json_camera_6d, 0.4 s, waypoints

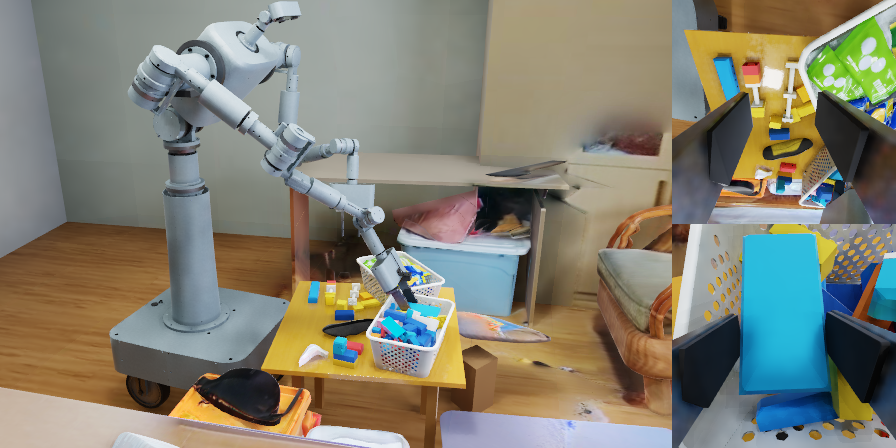R 229 253 1868, 50 86 12, -33 31 -89, 63. L 53 30 2145, -2 99 16, 100 3 -4, 50. Camera 983, 0 -94 -34
{"right": {"position": [0.229, 0.253, 1.868], "rotation": [0.799, -0.406, -0.444, -0.334, 0.314, -0.889], "gripper": 0.063}, "left": {"position": [0.053, 0.030, 2.145], "rotation": [0.046, -0.155, 0.987, 0.999, 0.030, -0.042], "gripper": 0.050}}

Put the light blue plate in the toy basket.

{"right": {"position": [0.230, 0.262, 1.871], "rotation": [0.800, -0.409, -0.440, -0.333, 0.307, -0.891], "gripper": 0.080}, "left": {"position": [0.055, 0.029, 2.142], "rotation": [0.050, -0.151, 0.987, 0.999, 0.021, -0.047], "gripper": 0.050}}
